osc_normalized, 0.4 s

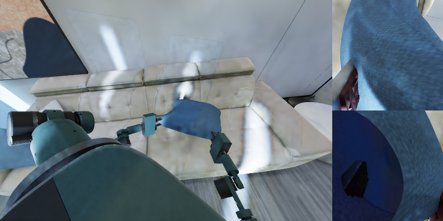R 577 79 380, 70 64 -32, -35 -9 -93, 32. L 473 394 379, 90 -29 -33, 37 10 92, 32. Base. Head 40 49. Camera 150 38 1015, 49 47 -74, 64 -77 -7

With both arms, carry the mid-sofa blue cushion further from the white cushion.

[0.095, -0.114, 0.000, -0.004, -0.002, 0.002, 1.00, 0.096, -0.114, 0.000, 0.000, 0.000, 0.000, 1.00, 0.000, 0.000, 0.000, 0.000, 0.000]
